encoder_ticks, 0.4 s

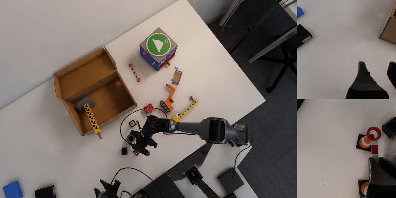R joints 51 123 -98 33 59 -84, 231 139 75, -23 44 -87, 88 47 0, 8. L joints 18 29 -28 3 39 -4, 189 373 208, 72 32 -62, 40 -92 -2, 35. Camera 270 65 1088, 13 -9 -99, -56 -83 0
2632,3447,929,2428,2714,1093,8,2249,2382,1735,2087,2492,2002,35

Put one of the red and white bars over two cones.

2632,3449,936,2432,2707,1087,0,2249,2382,1735,2087,2492,2002,36
